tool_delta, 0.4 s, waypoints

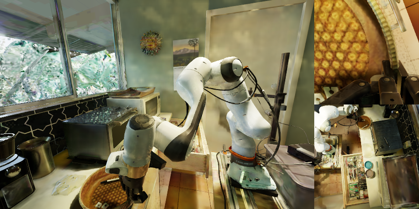R -116 446 385, -21 96 17, 75 27 -61, 8. Camera 495, -1 21 98, 100 4 0

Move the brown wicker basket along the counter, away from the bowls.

R499499500500500501534
